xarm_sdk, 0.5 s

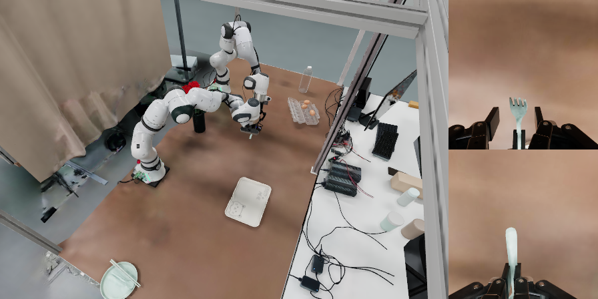R 488 10 155, -4 25 -97, -99 -15 0, 9. L 474 91 171, 7 -41 -91, 98 17 -1, 48. Camera 842 -1157 1378, -29 58 -76, 90 44 0
right.set_servo_cartesian([487.5, 9.5, 154.7, 179.9, 14.6, -81.2])
right.set_gripper_position(86)
left.set_servo_cartesian([474.3, 90.9, 171.0, -179.5, 24.7, 100.2])
left.set_gripper_position(462)

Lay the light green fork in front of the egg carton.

right.set_servo_cartesian([487.5, 9.5, 154.7, 179.9, 14.6, -81.1])
right.set_gripper_position(1)
left.set_servo_cartesian([477.0, 80.2, 147.1, -179.7, 25.1, 99.1])
left.set_gripper_position(407)
